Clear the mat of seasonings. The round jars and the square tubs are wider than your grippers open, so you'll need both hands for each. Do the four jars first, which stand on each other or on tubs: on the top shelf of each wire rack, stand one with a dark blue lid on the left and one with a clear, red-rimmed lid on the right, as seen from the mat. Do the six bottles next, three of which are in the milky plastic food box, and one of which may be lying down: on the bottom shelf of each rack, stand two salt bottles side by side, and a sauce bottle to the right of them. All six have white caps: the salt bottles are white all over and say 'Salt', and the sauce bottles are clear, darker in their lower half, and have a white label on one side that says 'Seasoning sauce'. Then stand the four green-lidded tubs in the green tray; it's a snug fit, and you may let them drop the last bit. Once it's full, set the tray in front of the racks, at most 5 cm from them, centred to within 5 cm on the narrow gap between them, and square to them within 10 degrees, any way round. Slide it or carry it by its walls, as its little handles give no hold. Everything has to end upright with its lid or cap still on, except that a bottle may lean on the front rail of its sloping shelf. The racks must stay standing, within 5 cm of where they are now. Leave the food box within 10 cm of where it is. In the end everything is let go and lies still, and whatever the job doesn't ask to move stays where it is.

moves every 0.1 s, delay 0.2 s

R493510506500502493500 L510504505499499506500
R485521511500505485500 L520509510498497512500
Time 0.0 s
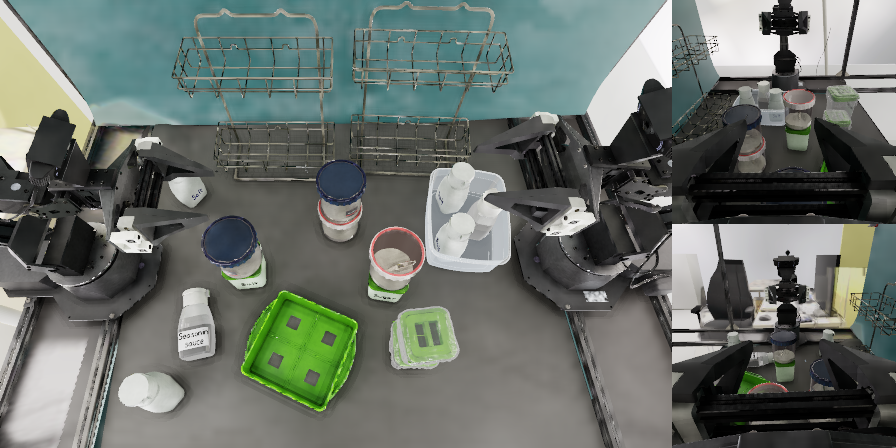C563 R546593313401486496497496600062 L459605313600501504504501400063

R480524516499506481500 L527508514499496515500
R479521516499506480500 L529507516499496516500
R478520517499506480500 L529508516498497516500
R478520517499506480500 L529509518498496516500
R477519518498506481500 L528512520497496515500
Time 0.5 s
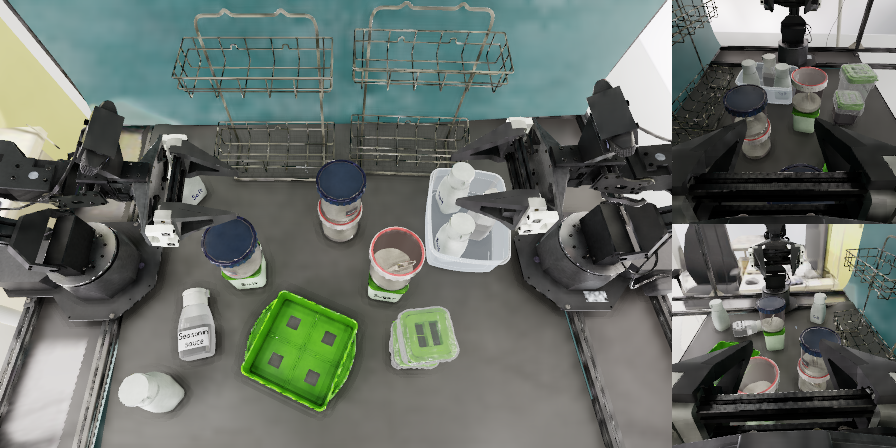C563 R539605318401515504503497600062 L469612318597524509509500400063

R477519518498506481500 L528514521496496515500
R477518518497506481500 L527517522495495514500
R477519518498505481500 L526518523494494514500
R484508513499503489500 L517509515497496508500
R484507512498503489500 L515507514498496508500
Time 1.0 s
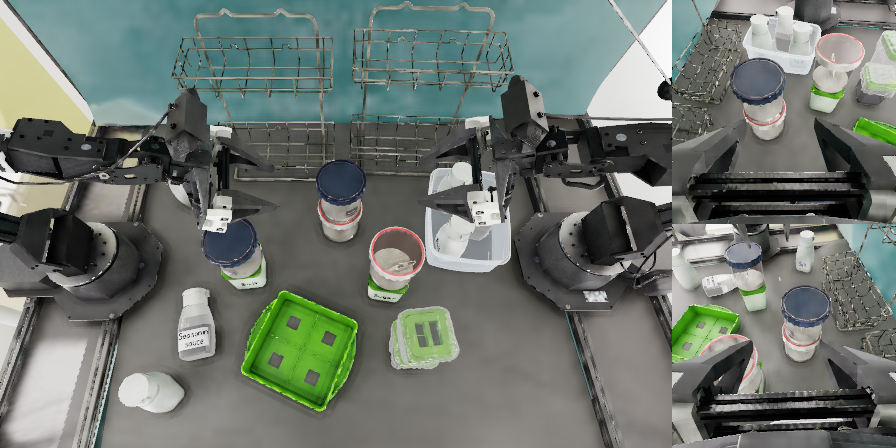C563 R531617325411544510511499599062 L479621326587547513515499401063

R481508514497503486500 L516508516498495510500
R478513517497504482500 L516509516498495514500
R479512517497503483500 L513505514499495514500
R485505512498502489500 L509498509500497509500
R486502509499501493500 L509496506501498505500
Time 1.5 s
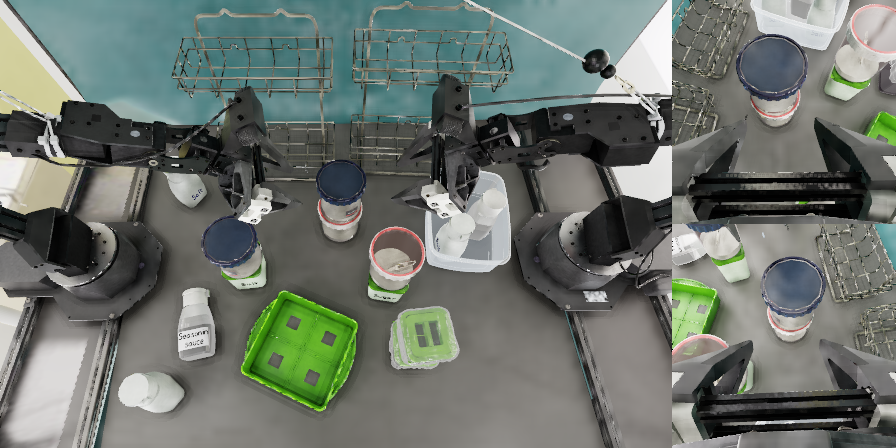C563 R523627331428569512516500599062 L486630332573567515523497403063

R486501508499501495500 L509496504501499503500
R486501507499500496500 L509496503501499503500
R489499507500500497500 L509494502501499502500
R492495504 L507492501
R492494503 L507491499
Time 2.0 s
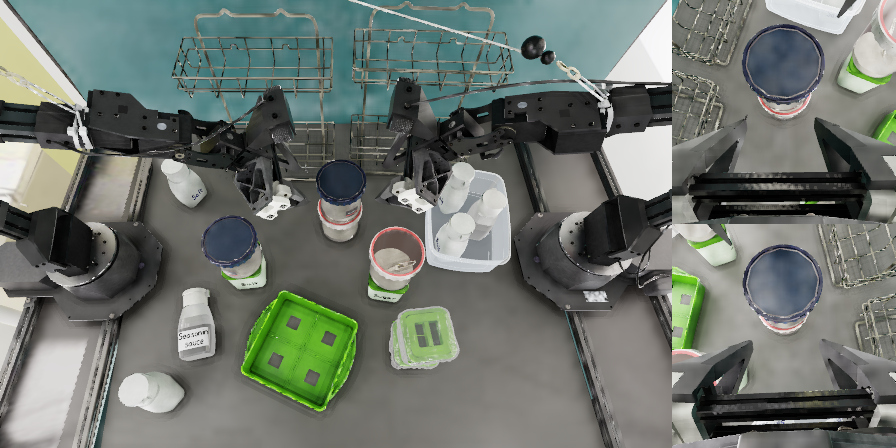C563 R519631334437577511518501598062 L488633335565574517526500403063

R492494503 L507492499
R490494503501500502500 L508493499
R490493503 L509492499500500497500
R490493503501500503500 L509493499500500497500
R492492502501500503500 L507491499500500496500
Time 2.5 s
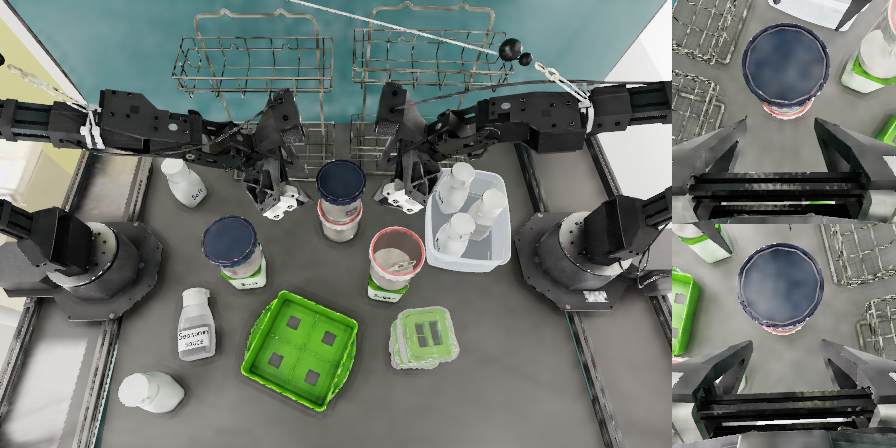C563 R517634335440579510518501598062 L490635335563575518526501403063

R494490502501500503500 L505489499501500496500
R495489502501500503500 L504489499501500497500
R495488501501500504500 L503489499
R496488501501500504500 L503489498501501497500
R496488501501500503500 L504489497500501497500
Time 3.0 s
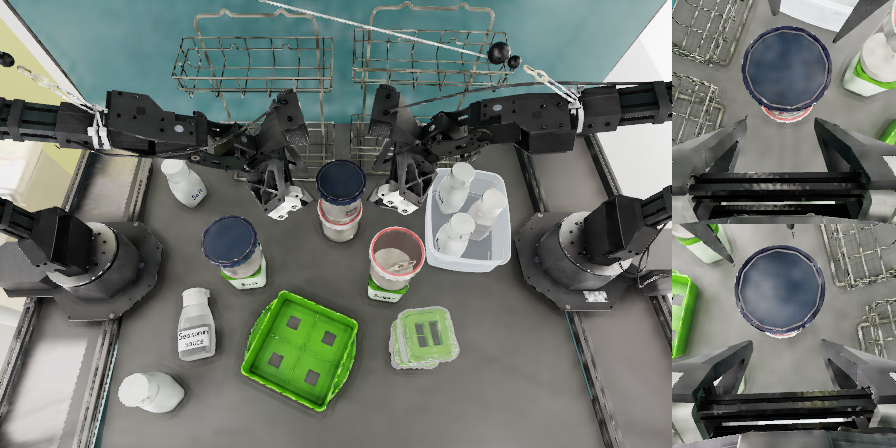C563 R516635335440579510518501598062 L490636336563575518527501404063

R497489501501500503500 L503490499
R499492500 L502491499
R499494500 L501494499
R500498500 L501496500
hold
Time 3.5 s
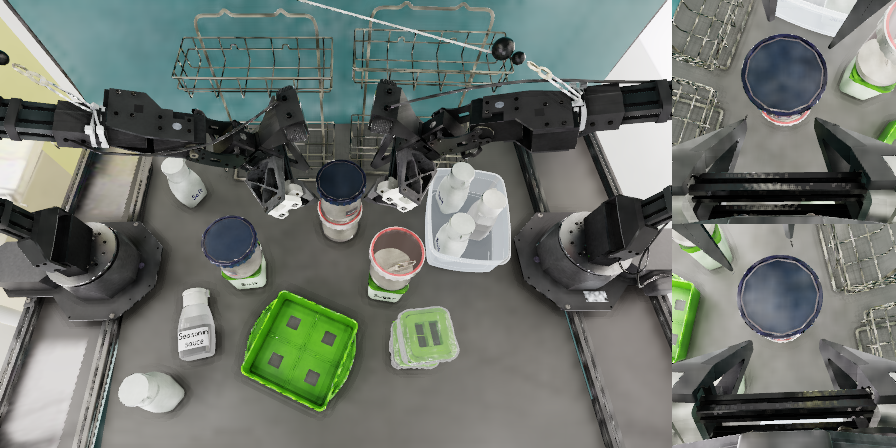C563 R515633335438578511518501598062 L491633335565574518526500404063

hold
hold
hold
R499515499500499498500 L501516499500500502500
R499530497499499497500 L502531498500500503500
R500529498499499497500 L500530498500500503500
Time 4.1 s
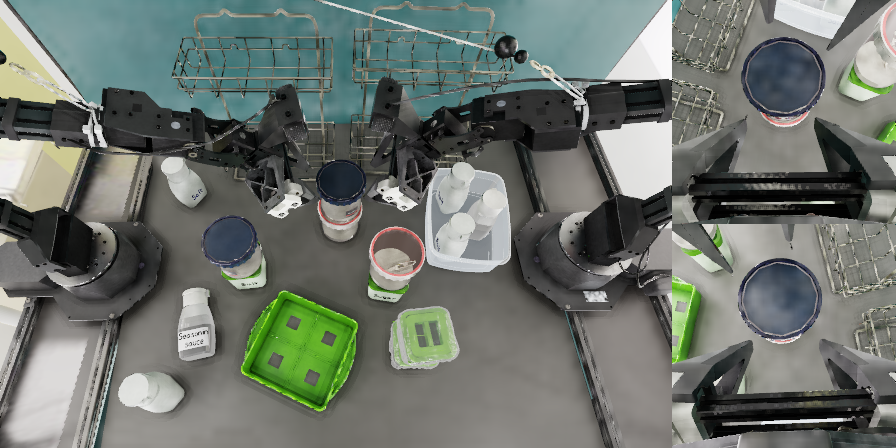C563 R514632336437577511518501598062 L492633335566573518526500403063

R498522499 L502523500
R493515499500499498500 L507514503500500501500
R491512500 L508511503
R490506500 L509506504
R492502498501499500500 L507502503499499500500
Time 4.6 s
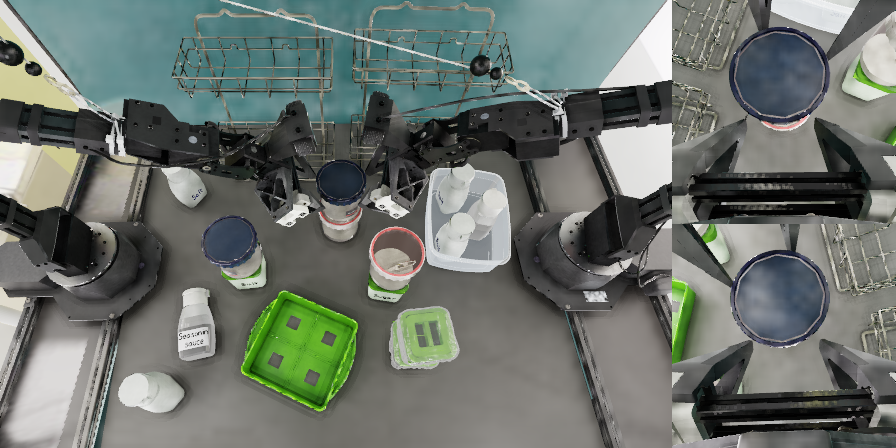C563 R512639336438578510518501598062 L494640335565574518525501403063

R494500497 L505501502
R495500497 L503500501
R496501498 L502501501
R498502499 L501502500
R498502499 L500503501
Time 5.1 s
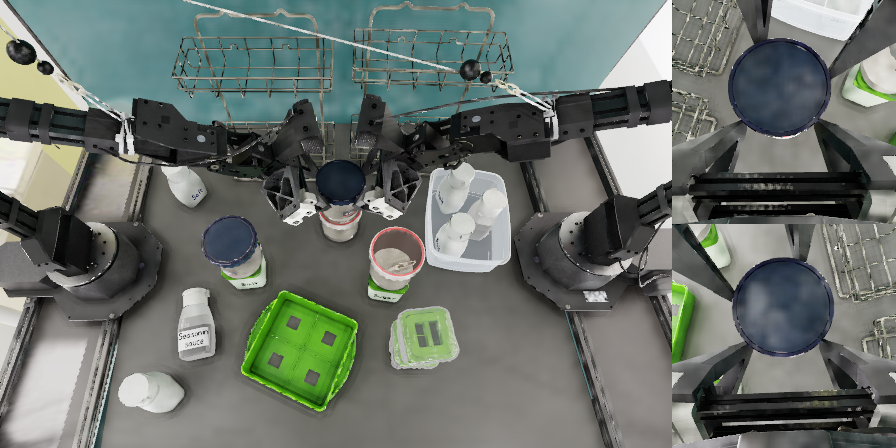C563 R510639335438578511517500599062 L496640336565574518526500403063

R499502499500500500491 L500503501499500500491
R499502499500500500491 L500503501500500500491
R499498500500500501492 L501498500500500499491
R499494500500500502493 L501493500
R499489500500500501493 L500489499
R499484500 L500484500
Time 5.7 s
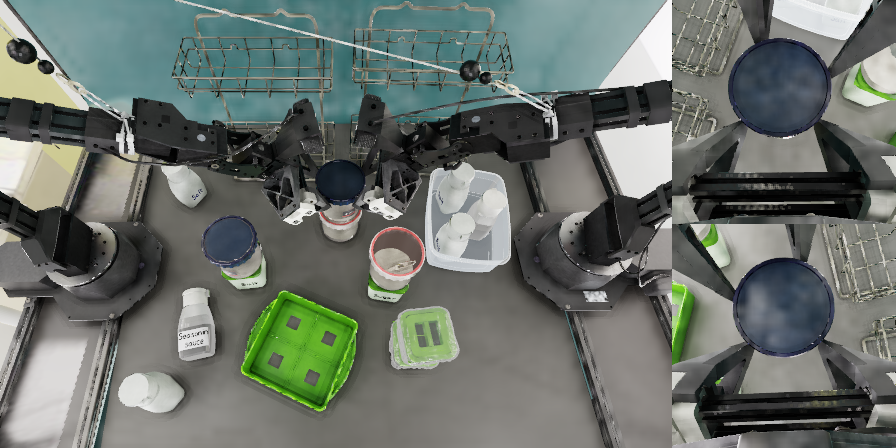C563 R510639335438578511517500599060 L496640336565574517525500403063

R499478501500500502504 L501480500
R499476501 L501477500
R499473501 L501474500
R499471500 L500472500
R499479500 L501479500
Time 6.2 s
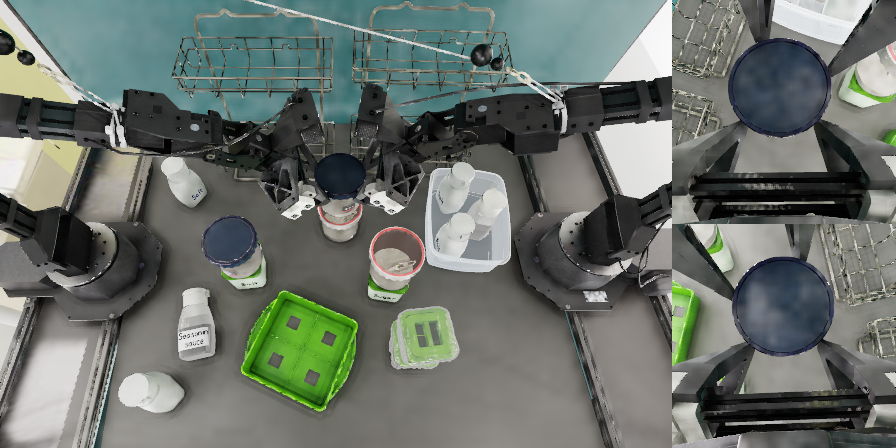C563 R510633335438578511517500599059 L496633336565574517526500403062

R499487500 L501488500
R499493500 L501495500
R499494500 L500496501
R499494500 L501496500
R499495500 L501495500
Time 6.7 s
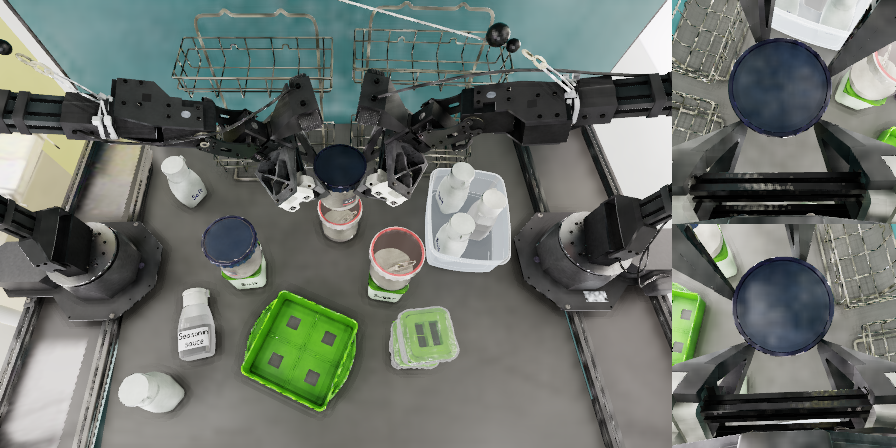C563 R510629335438577511517500599058 L496629336565574517526500403062

R499496500 L501496501
R499497500 L501498501
R499498500
R499498500
R499498500
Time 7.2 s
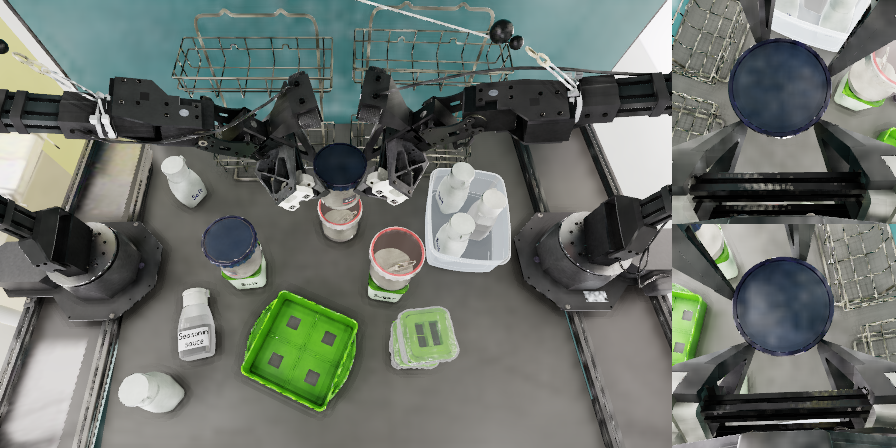C563 R510628335437577511517500599058 L496628336565574517526500403062

hold
R498490500 L499490501
R496480499 L497482501
R491475500500501500500 L492474501
R487474501 L489471502499501500490
R482472501500502501500 L484470503499502501490
R479472502500503502500 L481471503499503501490
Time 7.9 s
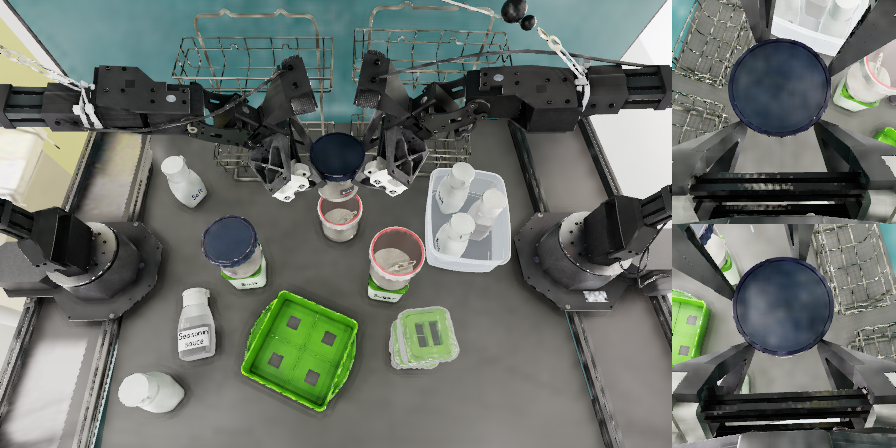C563 R508619336437576512518500598058 L494619337566573518525500403062

R476471503500503503500 L479470504498503501490
R474470504500503503500 L477471505498503502490
R472470507501503504500 L474471507498503503490
R470470508501503504500 L473472508498503503490
R469471510501503504500 L472474509497503503490
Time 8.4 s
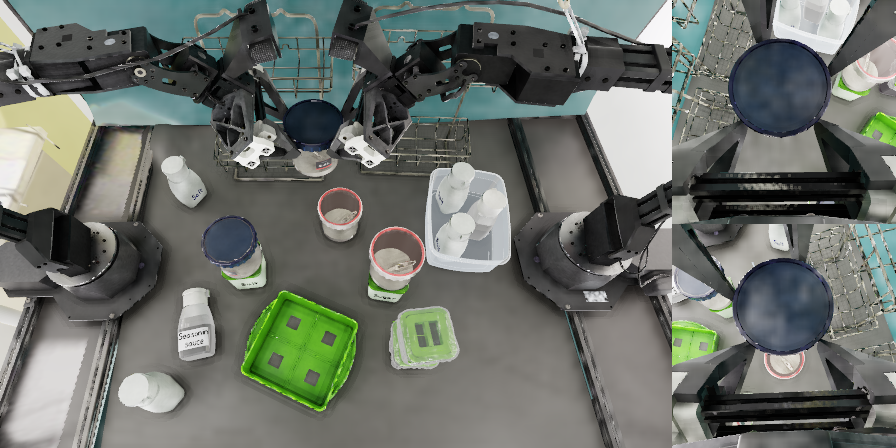C563 R498604339433572515522500597058 L484604340566574515521501402062

R468472512501503505500 L471475510497503504490
R467473515501503505500 L470477512497503504490
R466474517502503506500 L469479514497503504490
R468477519502503506500 L471483516496503504490
R470480520502503506500 L473486518496504504490
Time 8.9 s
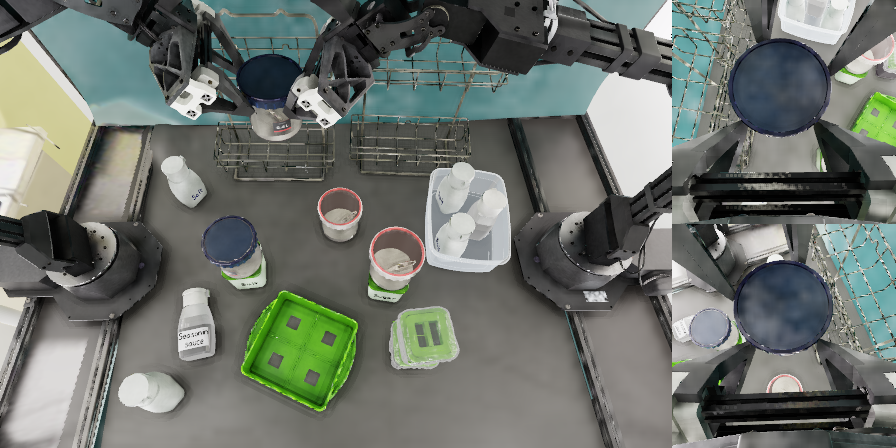C563 R485591344428566519526500597058 L471591346565575512517502401062

R478488515501503504500 L483495513496503504490
R479491517501502503500 L484498516496502504490
R476491521501502504500 L482498522495503504490
R482494518500502503500 L488503518495502503490
R483496520501502503500 L488505520495502503490
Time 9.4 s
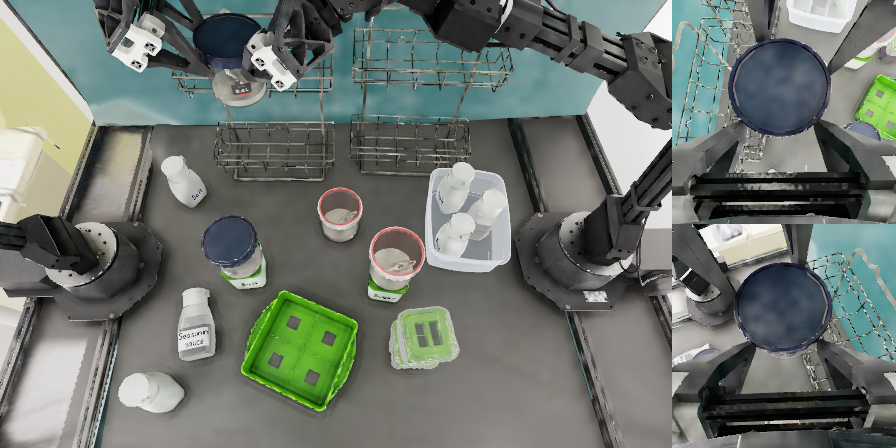C563 R472581353422559524530501596057 L458581355563577510512503401062

R481495524502502504500 L486504524495503503490
R480496529502502505500 L485505530495503503490
R483497528502502505500 L487508528495503503490
R488498519502501504500 L492508519495502502490
R491498516502501503500 L494509515495502502490
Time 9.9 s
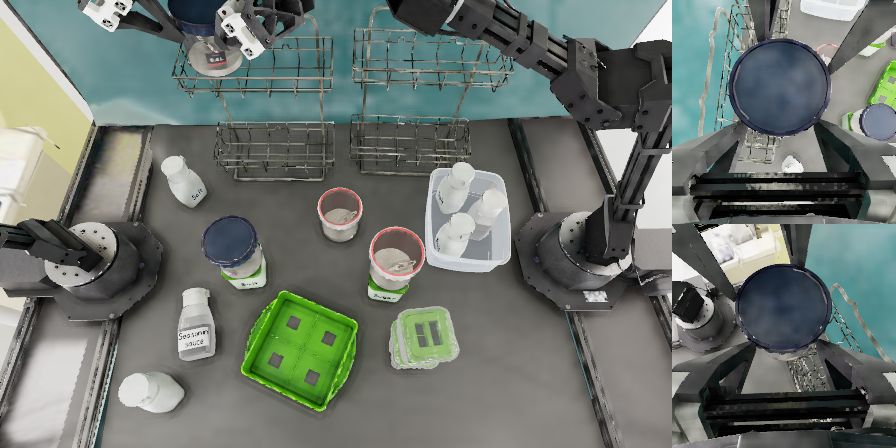C563 R465579363420554527533501595056 L451579365562578509510503401062

R492499514501501503500 L496510514495502501490
R493501513 L497511513495501501490
R494502511501500502500 L498510510495501501490
R497499506 L500509505495501501490
R498501504 L502511503495501501490
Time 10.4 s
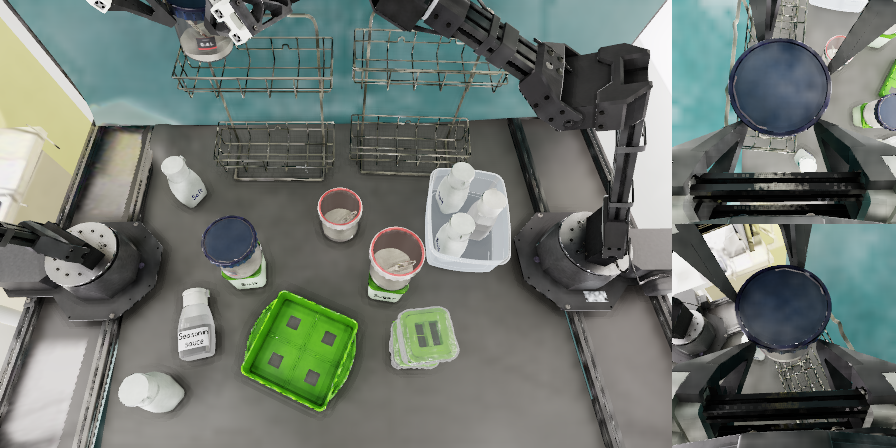C563 R461580370418550529534501594056 L447579373561579508509503400062

R499504504 L502513503496501501490
R499506504 L502514505496501500490
R499508505 L502516505495501501490
R500509505 L502518505495501501490
R500508503 L503517502494501501490
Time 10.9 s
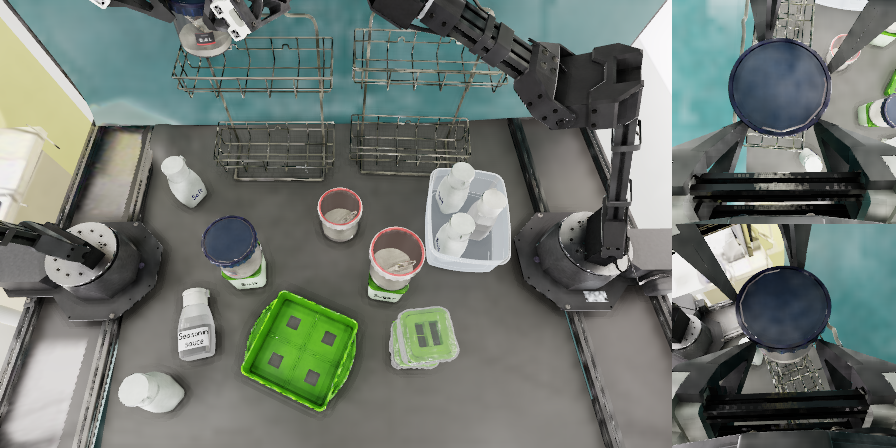C563 R460580373417548529534501594056 L446579375561579509509505400062

R500508501 L503516500494501501490
R500505499 L503514498494501501490
R500506499 L503514498494501501490
R500506499 L502514498494501501490
R500506499 L503514499494501501490
R500504498 L503510498495501501490
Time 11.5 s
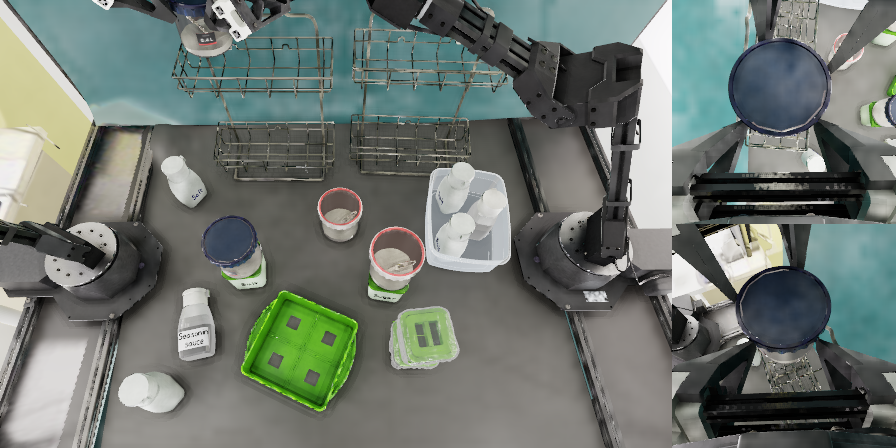C563 R460582374417548529534501594056 L446581376561579508509504400062

L503506497497501500490
R500498497 L502503497
R500497497 L503500497
R501495498 L503498497
R500497497 L503499497
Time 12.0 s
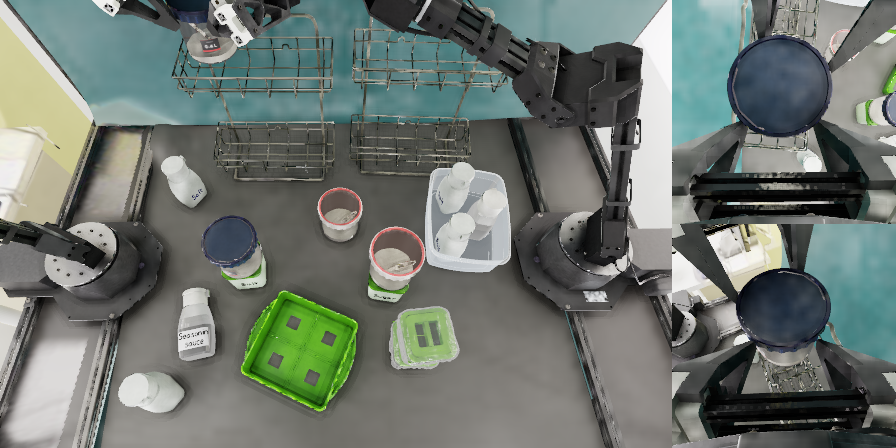C563 R460584374418550529534501594056 L446584377560580506509500400062

R500496497 L502499498
R500496498 L502499498
R500496497 L503499497
R500495497 L503499498
R500496498 L502499497
R500496497 L503499497
R500497498 L503499497
R500495497 L503498497
R500496498 L503498497
R500496497 L502498497
R500496498 L503499498
R501495498 L503499498
R500496498 L502499497
R500496498 L503498497
R500496497 L503498497
R501496498 L503499497
R501495498 L502499497
R500496497 L503498497
R500496497 L503498498
R500496498 L503499498
R502500500 L503506500499501500490
R503503502 L504516503497501500490
R503507502 L503517502
R503507502 L502514500500501499490
R502507500 L502513498
R502507499 L502513498
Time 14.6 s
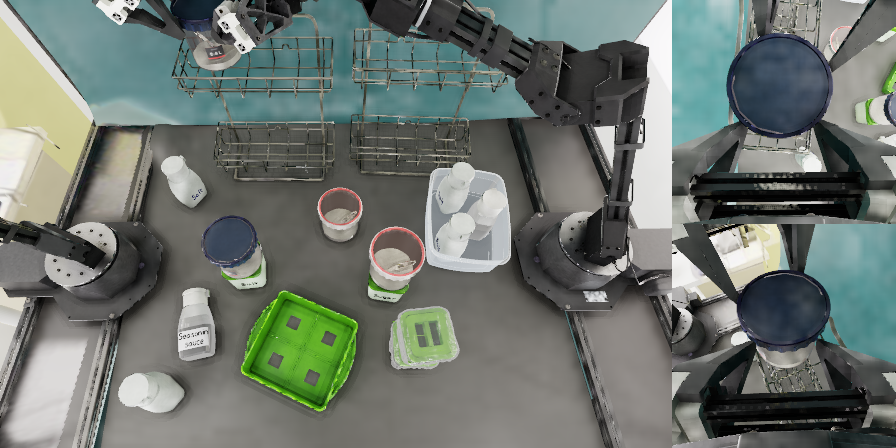C563 R460588375419551529534502594056 L446590378560580503509497400062

R501508498 L502512498
R500507498 L502511498
R500502498 L502506498
R501500499 L503503498
R501500498 L503502498
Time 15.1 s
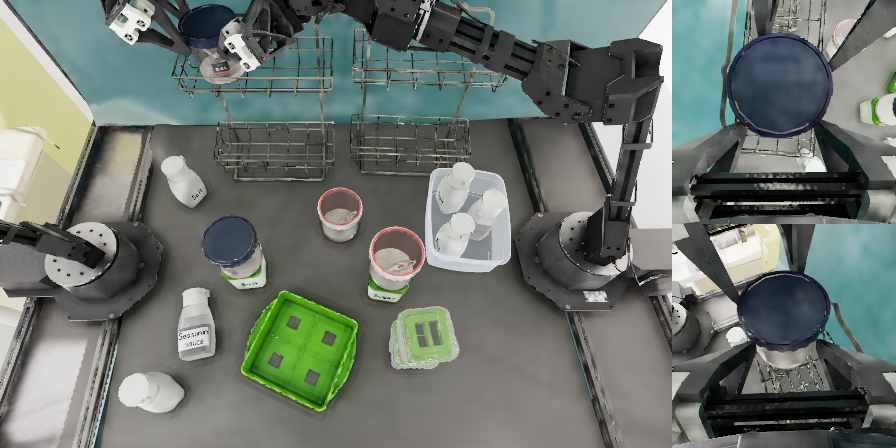C563 R460595375419550529534501594056 L446596378559580503509497400062

R500501498 L503503498
R500499498 L503501498
R500500498 L503500498
R500500499 L503501497
R500502498 L502501498
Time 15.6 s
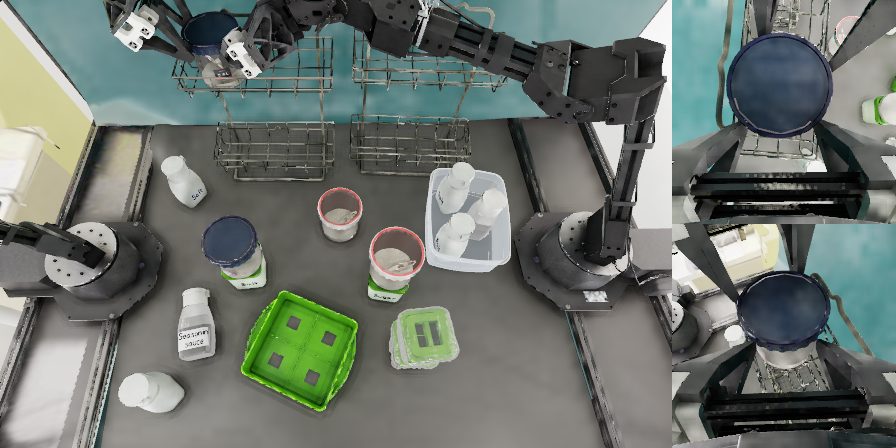C563 R460597375419550529534501594056 L446599378559580503509497400062

R500502498 L503501498502501499490
R500502498 L503501498
R500502498 L502501497
R500501498 L503500498
R500501498 L503501498
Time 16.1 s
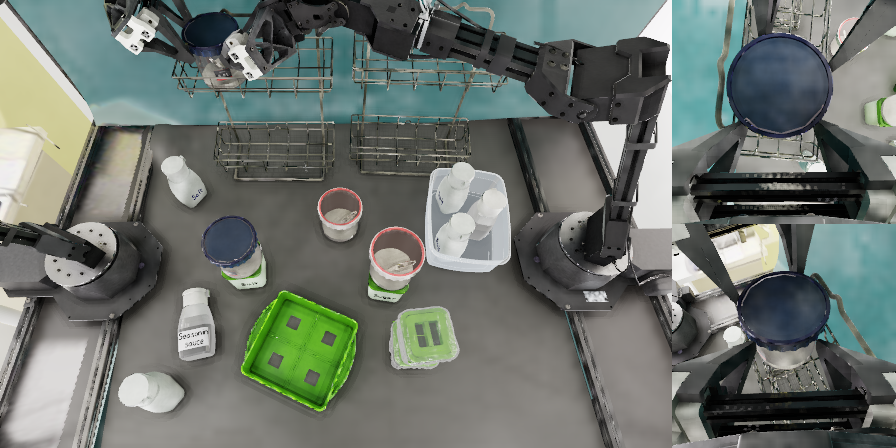C563 R460597375418549530534500594056 L446599378560580505510499400062

R500501498 L503501498
R500501498 L502501498
R499501497 L502500498
R500501498 L503500498
R500502498 L503500498
R500501498 L503501498
R499501497 L503501498
R500501498 L503501498
R500501498 L503500498
R504500498499500499514 L499503497499501501514
R508499498499501499508 L496504497
R512499497499501499505 L491503498
R514499497 L486500500
R513487497 L484487504
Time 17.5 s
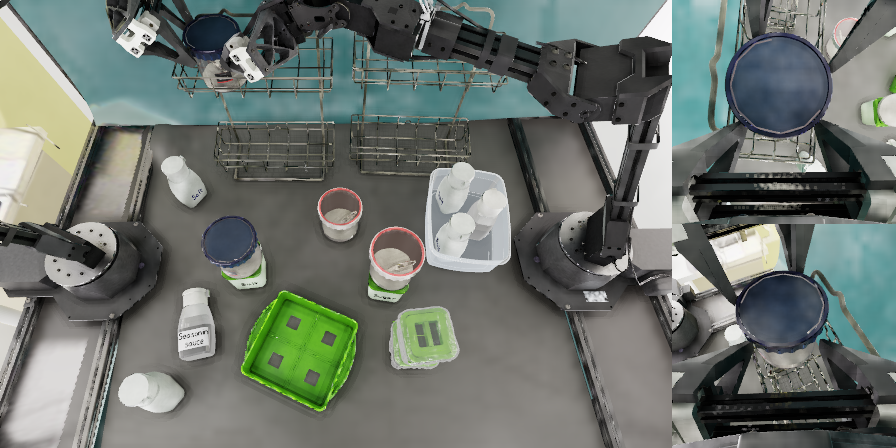C563 R461598375418549529534501594062 L446600376561579502508497400063

R511476498500500500500 L484475507502498501500
R512472496 L487468506503497501500
R511469495 L489468504502497501500
R515482487499499497500 L498476494502497501500
R518497480498498495500 L505484485502496501500
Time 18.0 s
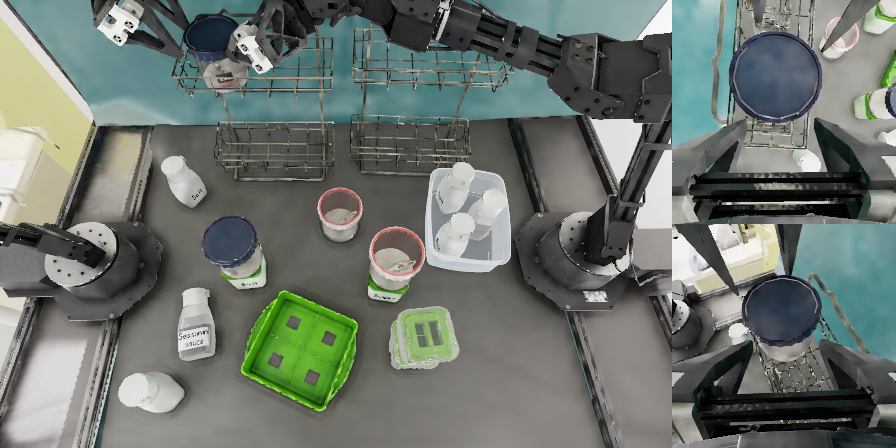C563 R465590373418549529534501594062 L444592375561580500506496400063

R522509473498497494500 L515490477503496501500
R525516472498497493500 L521492473504496500500
R523517475498497494500 L519496476503496500500
R524517476498497494500 L518498477503496500500
R526520475498497493500 L519500477503495501500
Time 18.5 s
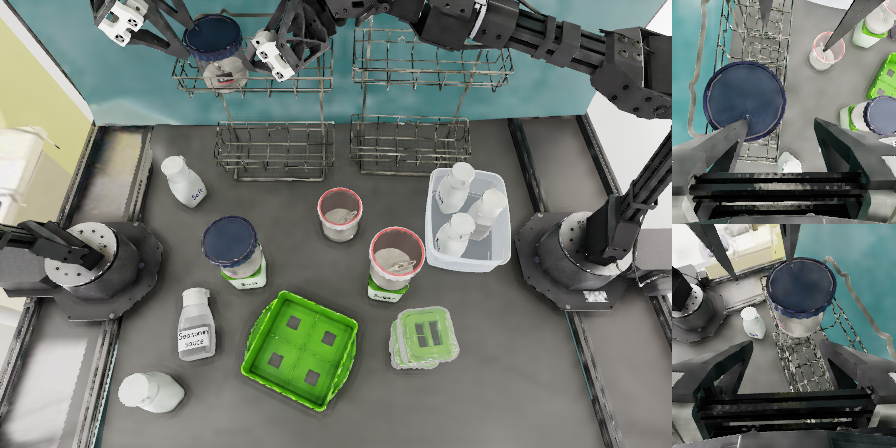C563 R473590363419553526530500595062 L451588366561580503510495401063

R526519475498498494500 L519501478503496500500
R526520474498498494500 L520502477504497500500
R527522473498498494500 L520505478504496500500
R527522475498498494500 L520504478504496500500
R527522476498498494500 L521507479503496500500
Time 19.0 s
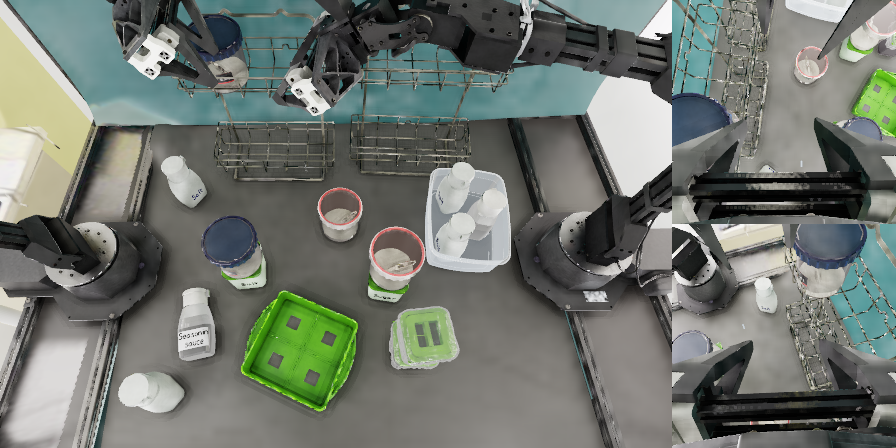C563 R483595352421558521526500597062 L462590353560579505514496401063

R527523476498498494500 L521509481504496500500
R528524476499498494500 L523512481504496500500
R519520485499499494500 L515509490504498500500
R520520485499500495500 L514510491504497500500
R524524483499500494500 L517513489503496500500
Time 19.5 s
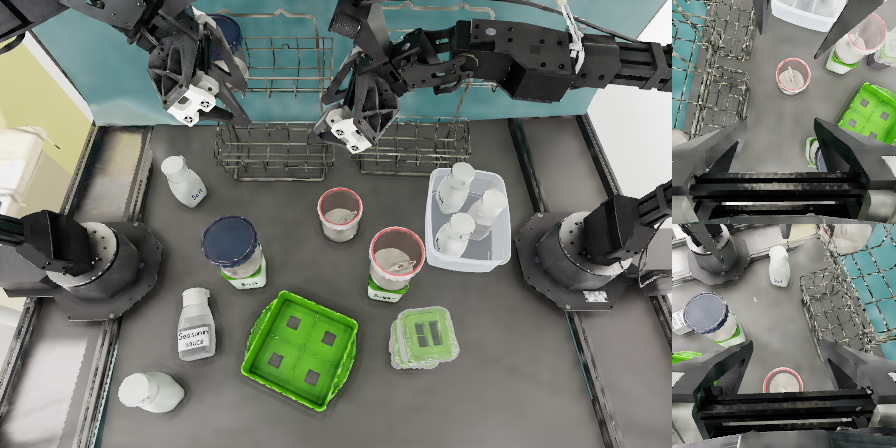C563 R495601340423562517522500598062 L474595339560579507517496401063

R529527478499499494500 L523515482504497500500
R530527476499499494500 L524517481504498500500
R530528476500499494500 L523518482504498499500
R531529478500500494500 L523519484504497499500
R531528478500499495500 L523519484505497498500
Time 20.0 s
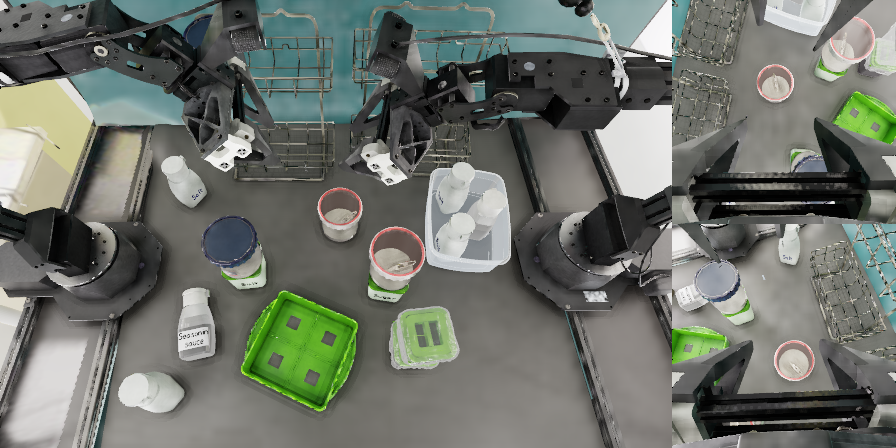C563 R507607330425564515521501598062 L483603329560580509520496402063

R532530479500499494500 L523519484505497498500
R531530480501500494500 L523518484505498498500
R531530479501499493500 L523517484505498498500
R531531480501499492500 L524518484504497498500
R529530481501499492500 L523515486504497497500
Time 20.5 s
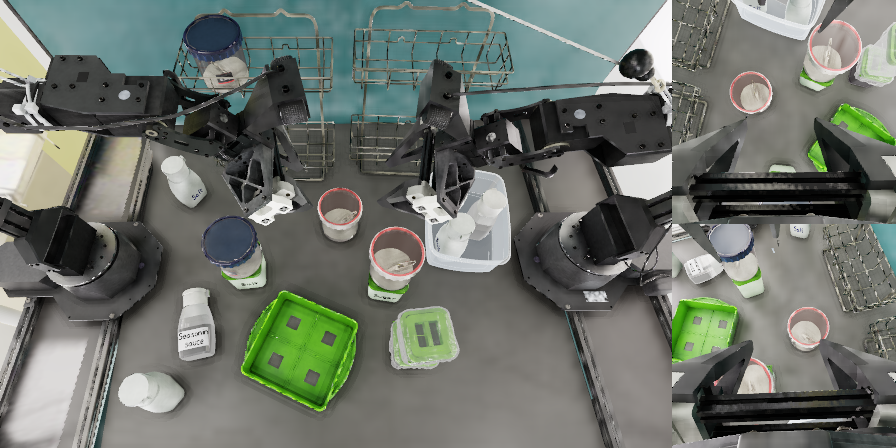C563 R521614320426566513519502598062 L493613317560579513524497403063

R529532482502498490500 L524513486505497496500
R529533481502498489500 L526511486505496495500
R525530485502499490500 L524505488505497495500
R524528485501498490500 L523504488504497494500
R521526485501497490500 L521504490504497494500
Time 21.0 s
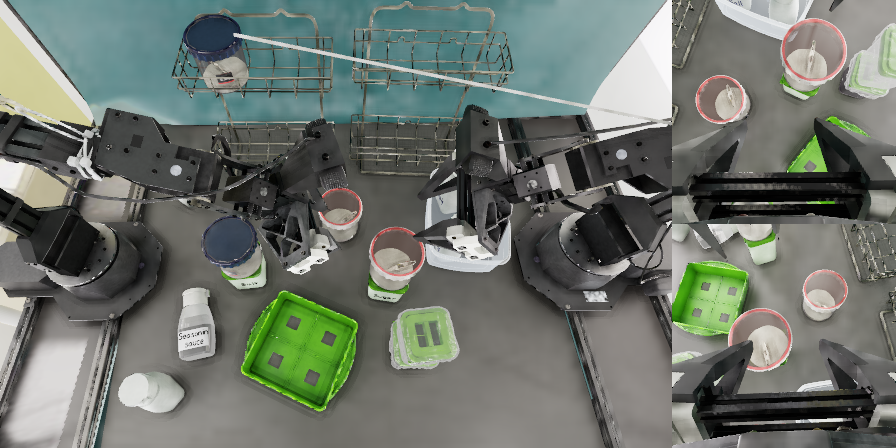C563 R532621311429570510516501599062 L501623308559579516528498404063

R519524487501497489500 L520503491504497494500
R512522492501498491500 L519500495504497494500
R506520497502499492500 L517497499504498495500
R503519499502500493500 L516496502504498495500
R502519499502499493500 L514493504503498495500
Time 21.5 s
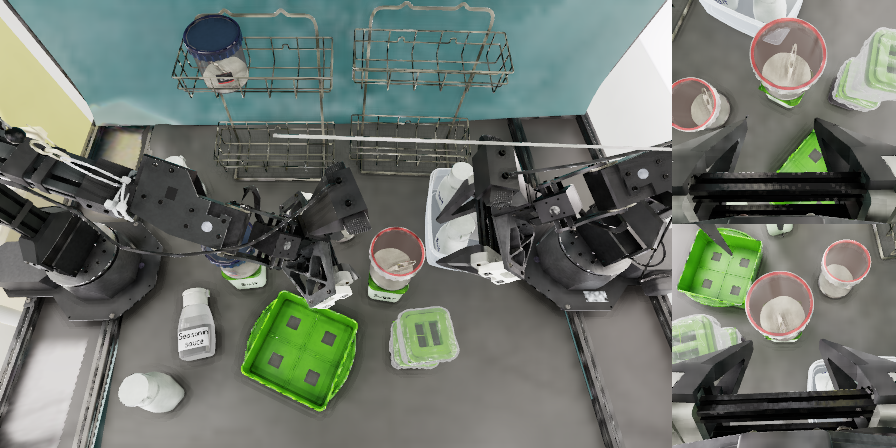C563 R539626304433574505510503599062 L507631300560577520533499406063

R502518500503500493500 L512491505503499495500
R499518502503500494500 L511490506503500495500
R496517503503500495500 L512489507503500495500
R495517503502501495500 L513490507503500496500
R495517505502501495500 L513490509503500496500
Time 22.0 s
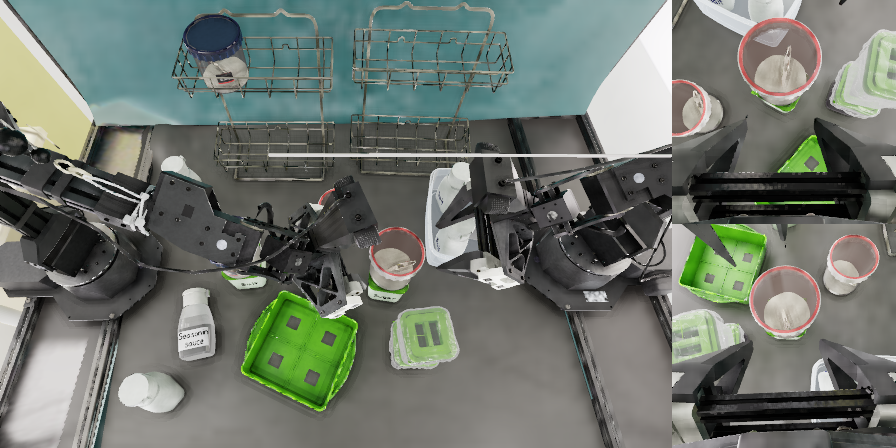C563 R538627302433575503508503600062 L510634299560577522535499406063

R496517506503501495500 L512490510502500496500
R497515507503502495500 L509488510502500495500
R499515507503502494500 L508486510503500495500
R500514507503502495500 L507485511503500496500
R500513507503502495500 L506486511503499496500
